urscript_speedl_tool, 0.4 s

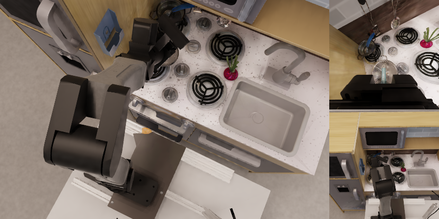R -26 734 345, 35 74 57, 67 23 -71, 12. Camera 813, 0 97 23, 100 0 0

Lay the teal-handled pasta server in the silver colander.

speedl(in_tool([0.011, 0.004, 0.015, 0.00, 0.01, 0.00]), a=5)
rq_move(255)
